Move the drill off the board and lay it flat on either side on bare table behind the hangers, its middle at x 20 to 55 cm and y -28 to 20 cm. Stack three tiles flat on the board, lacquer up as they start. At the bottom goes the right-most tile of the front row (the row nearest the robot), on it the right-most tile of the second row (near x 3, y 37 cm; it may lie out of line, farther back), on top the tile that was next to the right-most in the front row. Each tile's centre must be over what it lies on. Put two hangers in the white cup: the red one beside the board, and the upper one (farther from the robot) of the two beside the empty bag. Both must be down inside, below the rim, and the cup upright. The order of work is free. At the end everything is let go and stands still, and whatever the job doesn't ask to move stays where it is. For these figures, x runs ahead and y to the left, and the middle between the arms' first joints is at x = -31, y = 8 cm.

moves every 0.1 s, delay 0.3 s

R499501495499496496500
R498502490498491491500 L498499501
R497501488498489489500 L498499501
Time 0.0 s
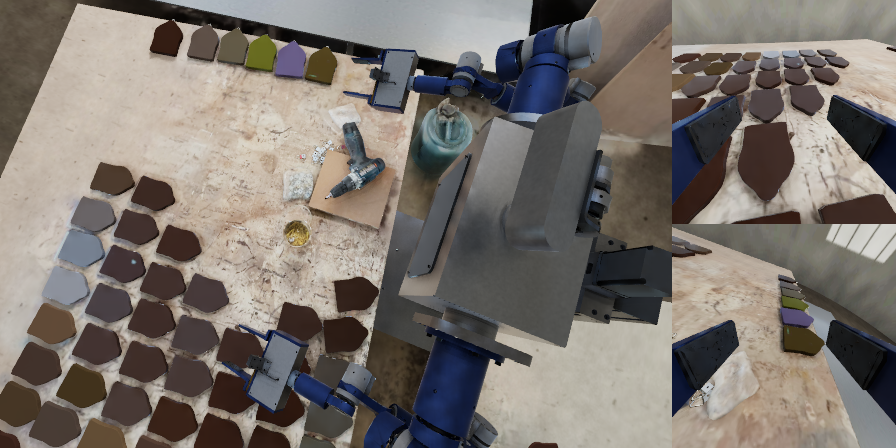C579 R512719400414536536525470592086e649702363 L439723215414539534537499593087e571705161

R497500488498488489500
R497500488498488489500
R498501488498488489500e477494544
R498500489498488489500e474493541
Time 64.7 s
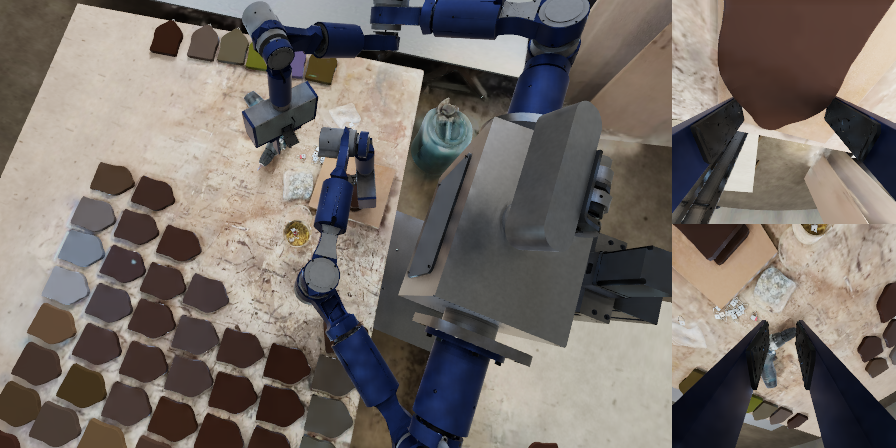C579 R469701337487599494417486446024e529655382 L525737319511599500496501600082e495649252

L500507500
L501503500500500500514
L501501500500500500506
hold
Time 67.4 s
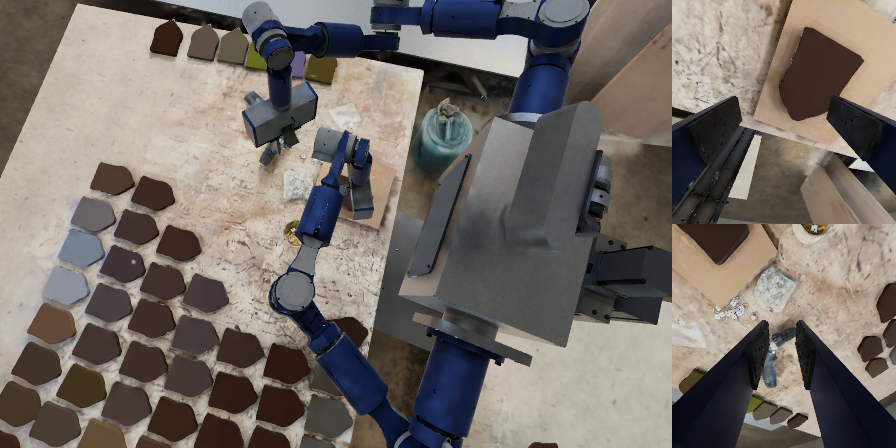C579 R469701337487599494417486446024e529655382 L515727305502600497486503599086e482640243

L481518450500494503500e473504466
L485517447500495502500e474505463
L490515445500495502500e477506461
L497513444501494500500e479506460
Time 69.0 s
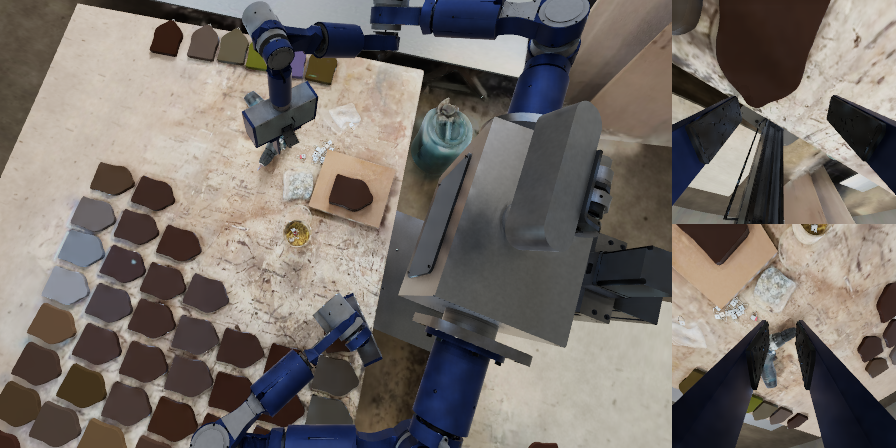C579 R469701337487599494417486446024e529655382 L520740226508600503457501590086e456647186

hold
hold
hold
hold
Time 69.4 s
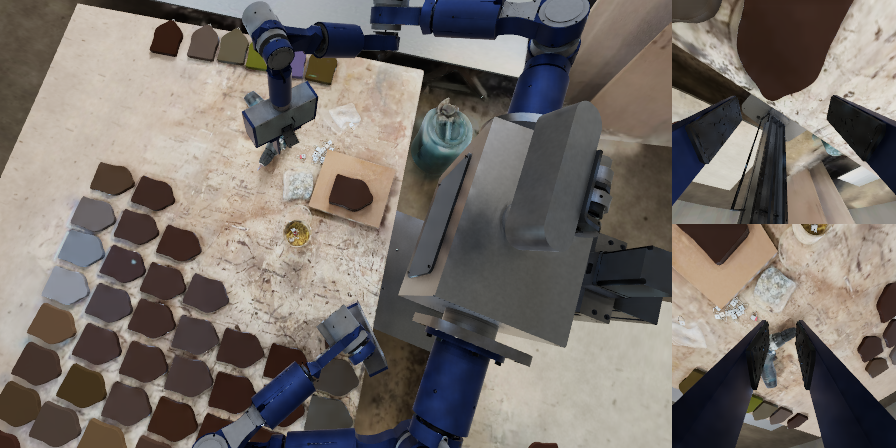C579 R469701337487599494417486446024e529655382 L522739224510599504457500590086e456648183

L500506500
L500512499
L501513498
L501513499
L501513500
L501508500e503512493
L499507499e503512490
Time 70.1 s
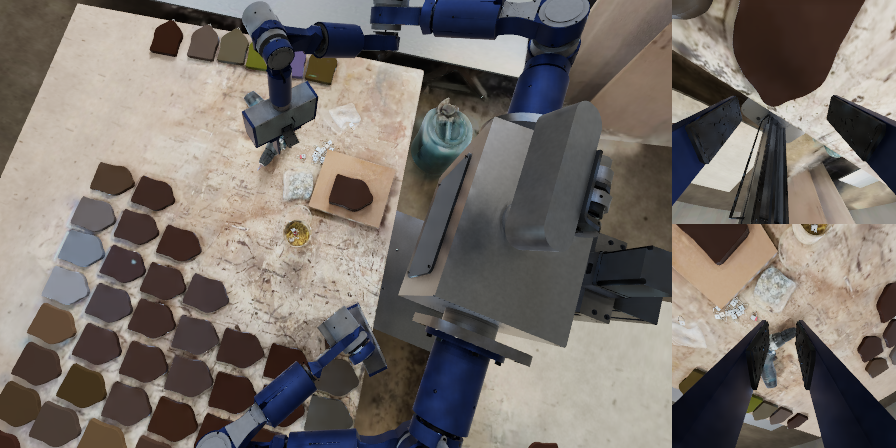C579 R469701337487599494417486446024e529655382 L522744223510599504457501590086e457652182

L498511499
L495508497
L493502496
L492500496
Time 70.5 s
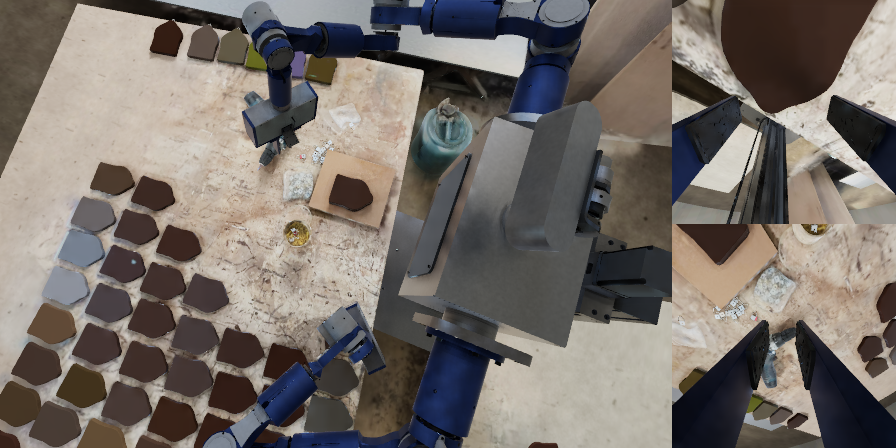C579 R469701337487599494417486446024e529655382 L522749223510599504457500590086e458656179

L492501496
L495501498
hold
L500500500500500500460
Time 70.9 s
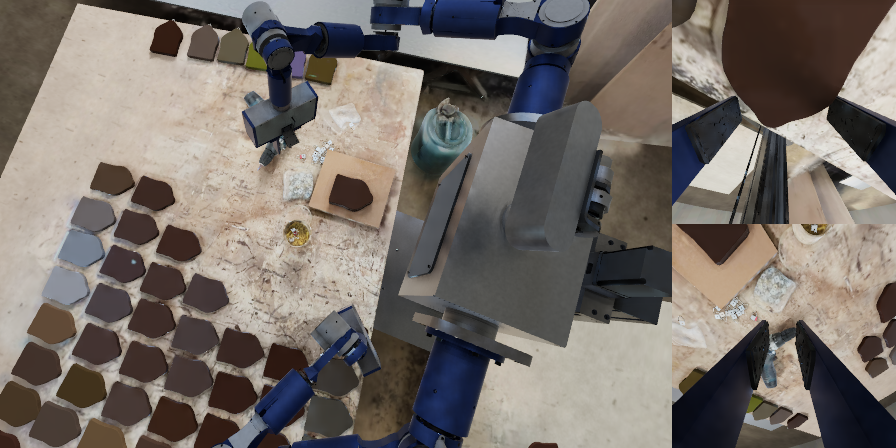C579 R469701337487599494417486446024e529655382 L519750221510599504457500590086e458656175

L500500500500500500460
L500500500500500500460
L500499500500500500460
L500500500500500500460
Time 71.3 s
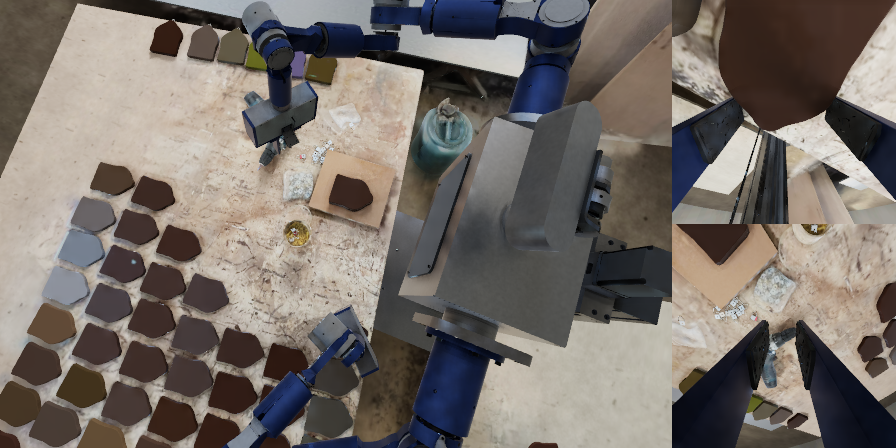C579 R469701337487599494417486446024e529655382 L518750221510599504457500590082e458655174

L500490500e500497497
L500480500
L500467500
L500457500
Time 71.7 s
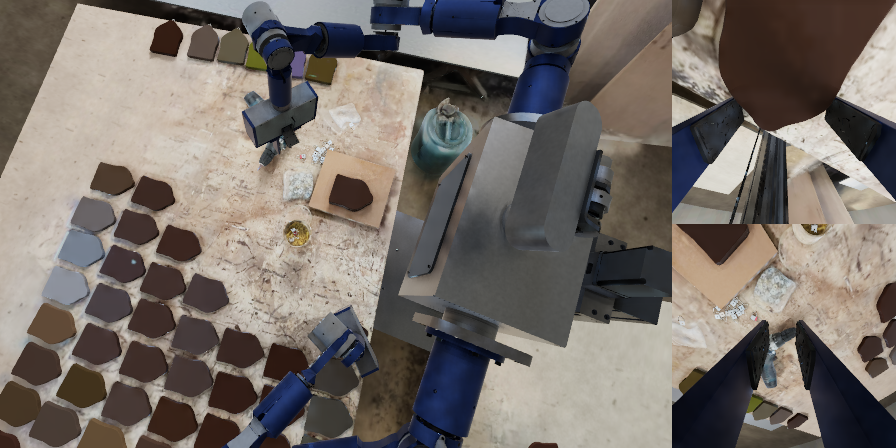C579 R469701337487599494417486446024e529655382 L518748221510599504456501590082e458653174

L499451500
L498447501
L498454501e501468494
L499461500e502478492
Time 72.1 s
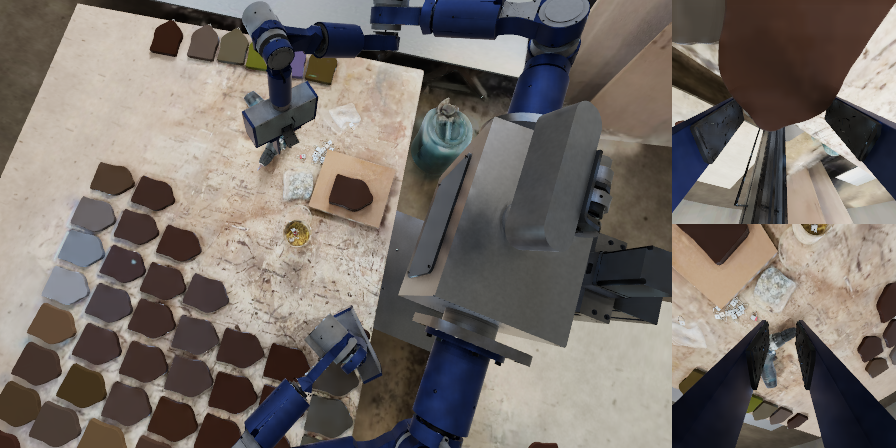C579 R469701337487599494417486446024e529655382 L518730221510599504456501590082e456642174

L500479500
L500496500
hold
hold
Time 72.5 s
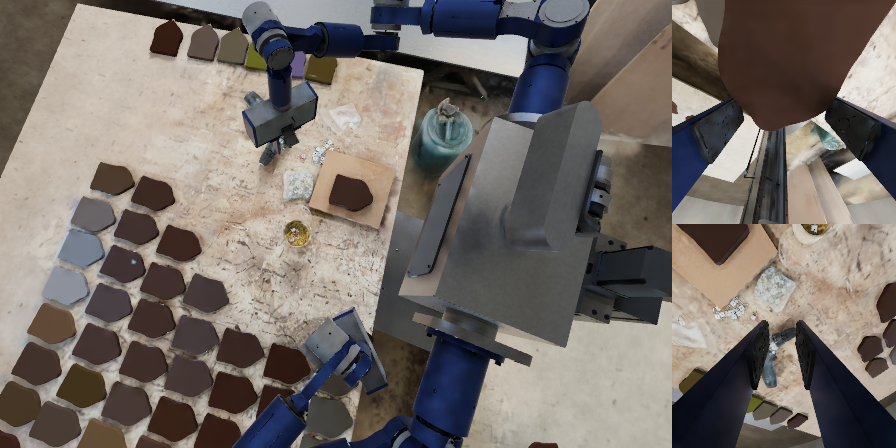C579 R469701337487599494417486446024e529655382 L518715221510599504456500590082e456631173

L499500502e500501500
L498500507500501499490e499501504
L497501513499501499490e499501510
L495502519498502499490e498501519
L495503525498503499490e498502523
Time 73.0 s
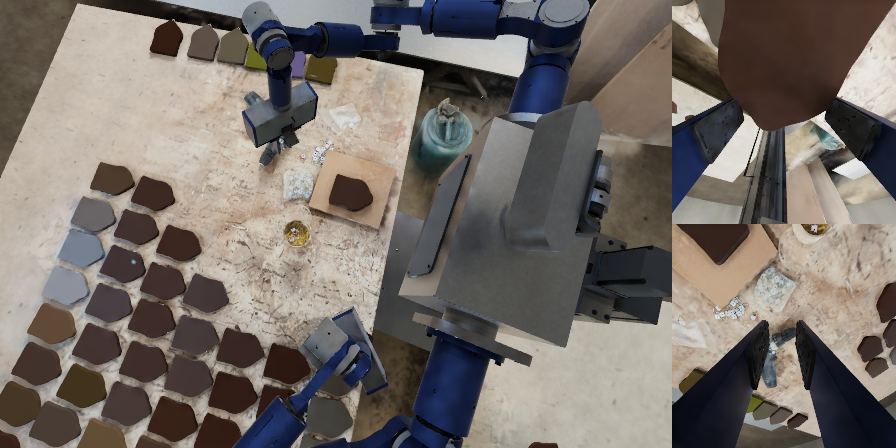C579 R469701337487599494417486446024e529655382 L517715223510599504457500590082e456631174

L495504531499503499490e498503528
L494506535499504498490e499504531
L494508539498504498490e501505535
L495509543498504499490e503506541
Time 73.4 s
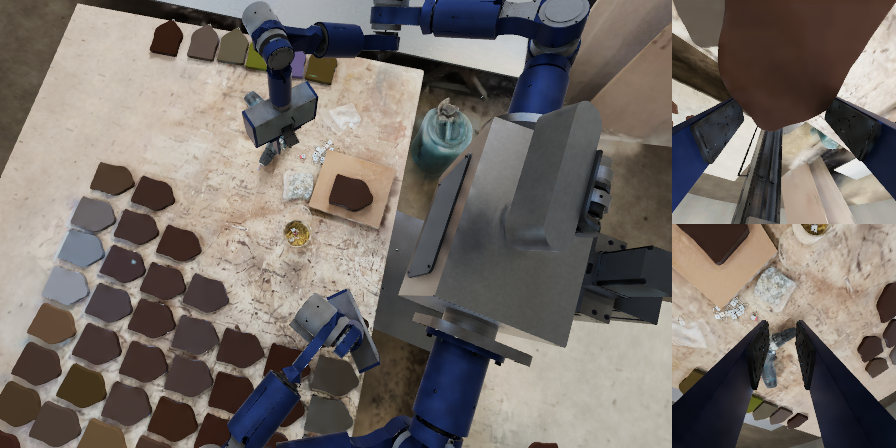C579 R469701337487599494417486446024e529655382 L515716234511599502460503592082e456632183

L496511545498505499490e506508543
L497513547498506499490e509509544
L499514549498506499490e512509545
L502514550499505500490e515510545
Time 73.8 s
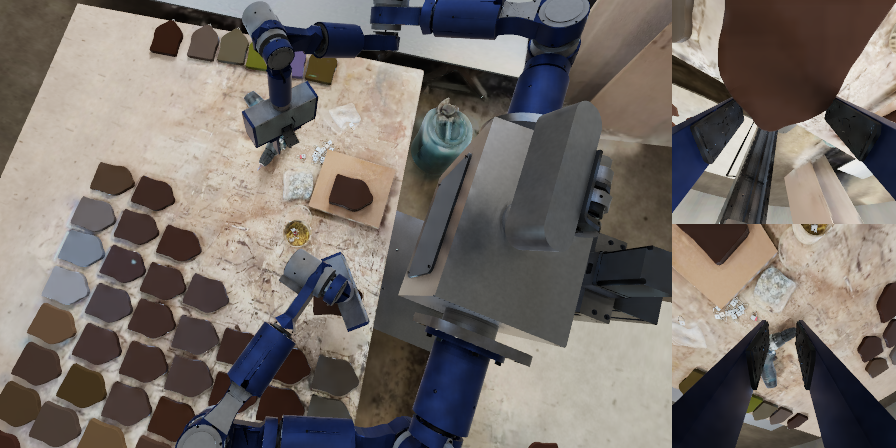C579 R469701337487599494417486446024e529655382 L512720253514599499466506594082e457634199

L504515550500505500490e518510544
L505515549500506500490e521511542
L507514548500506500490e524511541
L510514546501507500490e526511539
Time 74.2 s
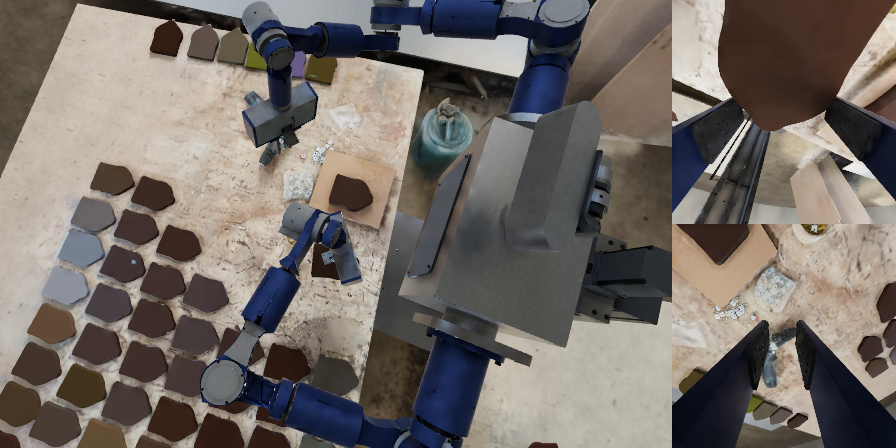C579 R469701337487599494417486446024e529655382 L512726274514599496474508596082e463638218

L512513544501506500490e528510536
L513511541501505500490e529510533
L514509538502506501490e529509529
L514507535502506501490e528508525
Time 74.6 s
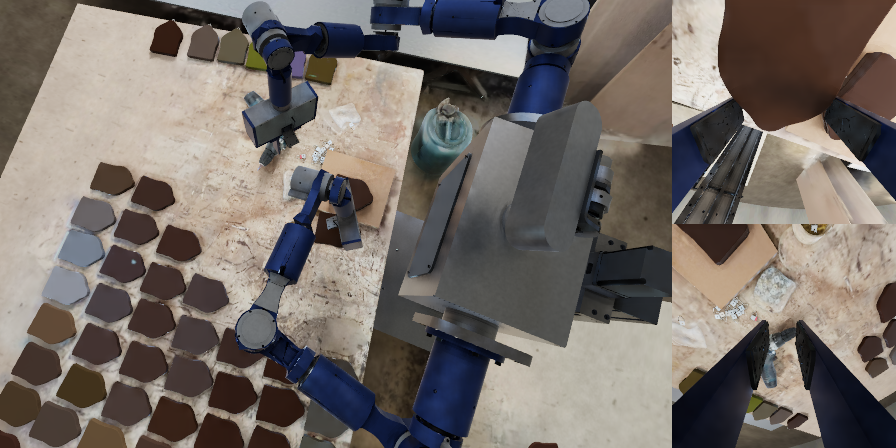C579 R469701337487599494417486446024e529655382 L515732295513599496483506598082e474643235

L514505531502505500490e527507522
L513504526502504500490e524505517
L511503521502503501490e521504514
L509501517502503501490e517504511
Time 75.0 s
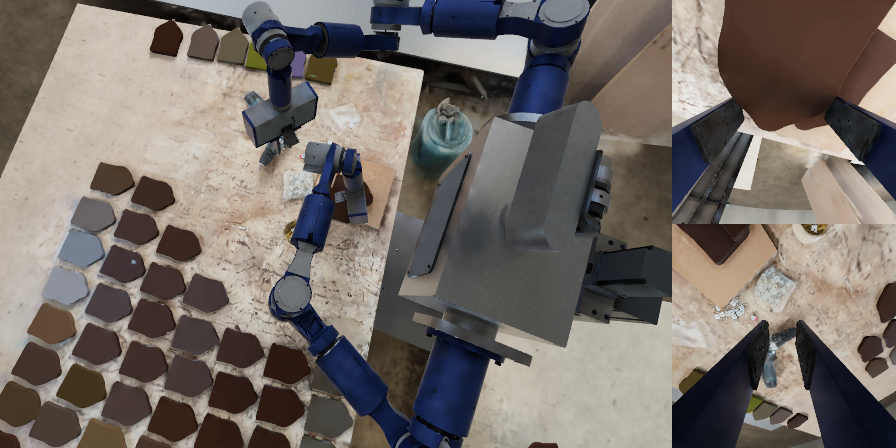C579 R469701337487599494417486446024e529655382 L519735309512599498491503600082e484646245

L508501512e513503508
L505501507e508501504
L502500502e502500501
hold
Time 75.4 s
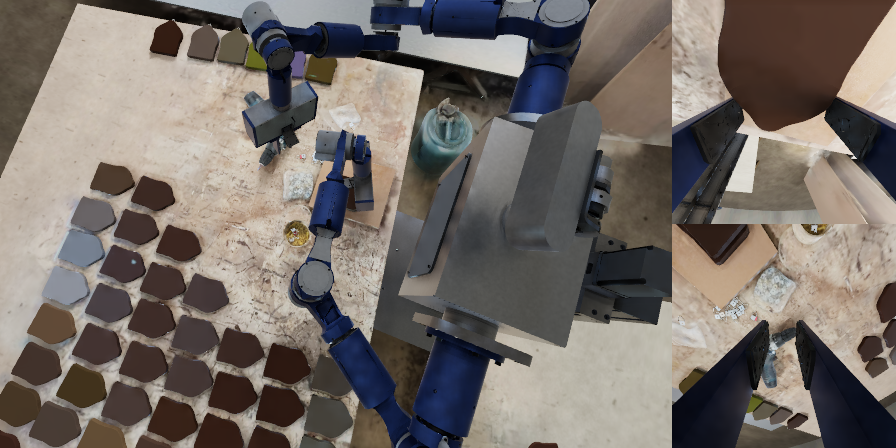C579 R469701337487599494417486446024e529655382 L524736319511599500495500600082e493648251

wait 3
L500504500
L500508500
L500507500
L500505500
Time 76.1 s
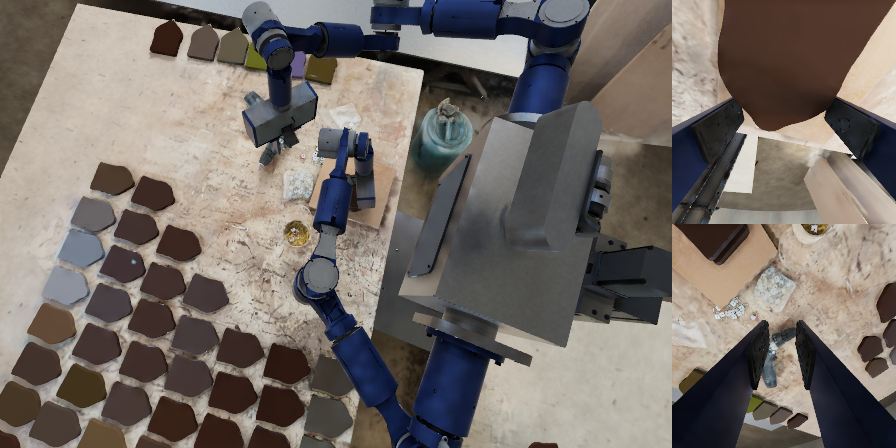C579 R469701337487599494417486446024e529655382 L524737319511599500495501600082e494648252

L500503500500501500514
L500501500500501500506
hold
hold
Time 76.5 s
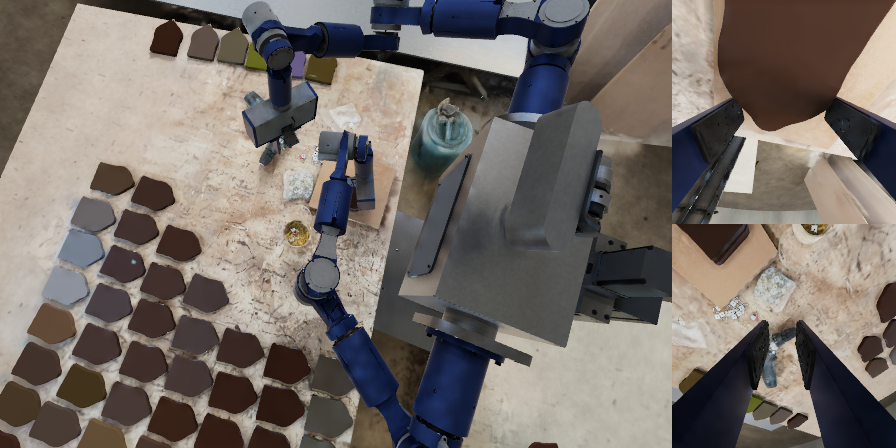C579 R469701337487599494417486446024e529655382 L524739319511599500496501600082e495650252

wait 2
L504489500
L507479500
L501471492
L496466482
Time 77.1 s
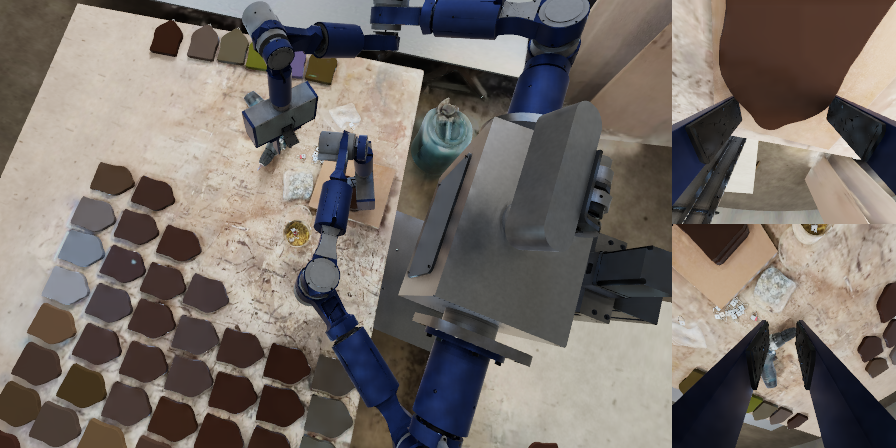C579 R469701337487599494417486446024e529655382 L525738319511599500496501600086e494648251

L490466477
L488467476
L489472479
L491478483
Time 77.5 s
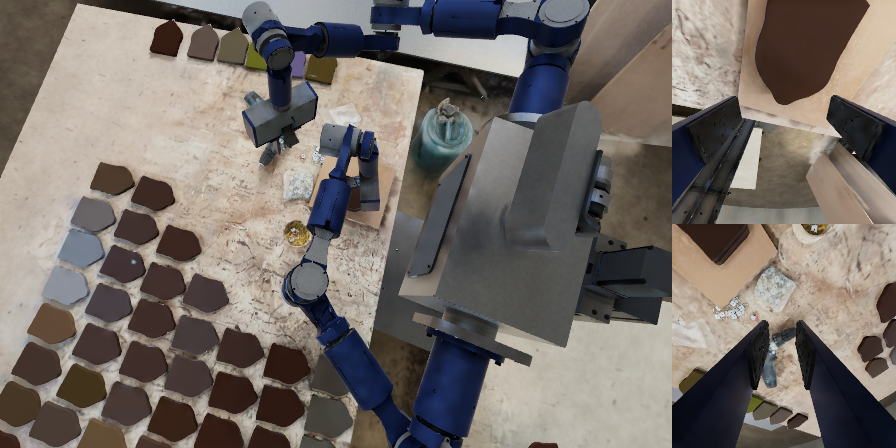C579 R469701337487599494417486446024e529655382 L525724312511599500497501600086e488640248

L495488491
L499497499
hold
hold
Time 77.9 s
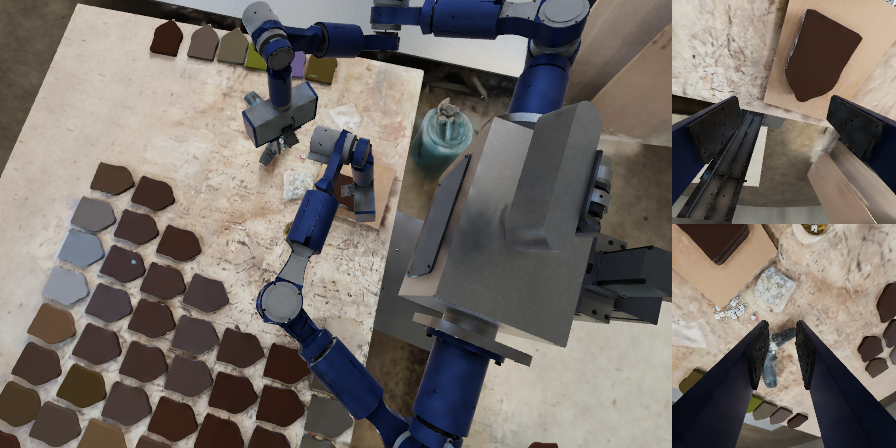C579 R469701337487599494417486446024e529655382 L521715305511599500496501600086e481634243

hold
hold
hold
hold
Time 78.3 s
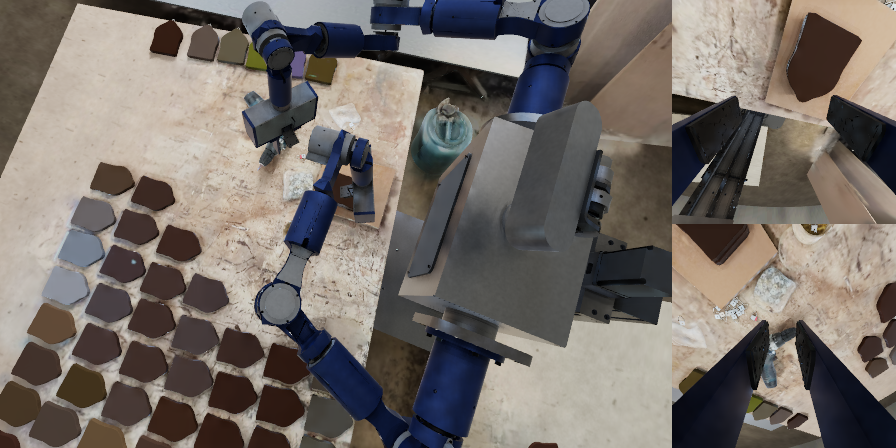C579 R469701337487599494417486446024e529655382 L521715305511599500497501600086e480634242

hold
hold
hold
hold
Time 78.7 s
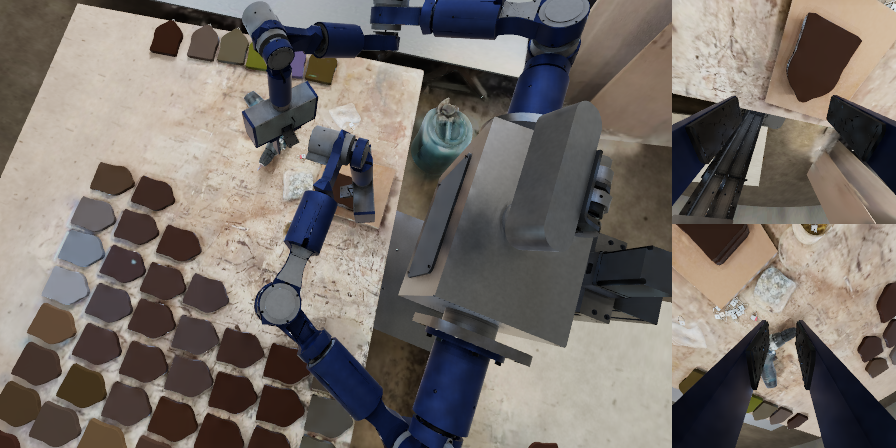C579 R469701337487599494417486446024e529655382 L521715305511599500496501600086e480634242

hold
hold
hold
hold
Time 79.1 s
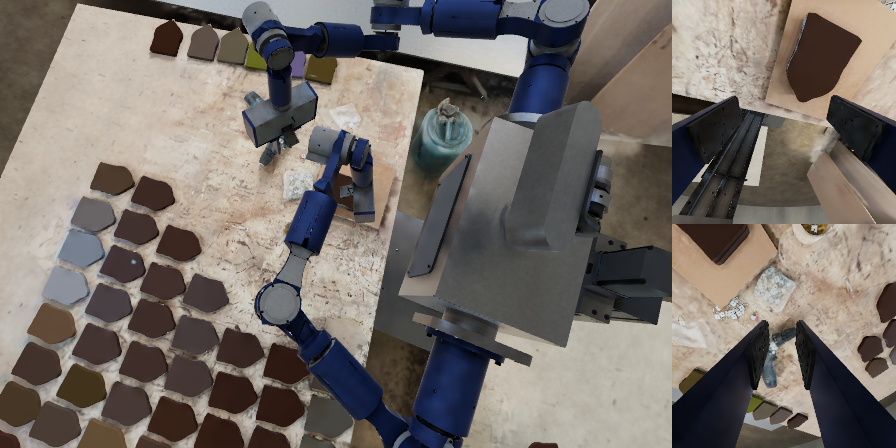C579 R469701337487599494417486446024e529655382 L521715305511599500496501600086e480634242

done
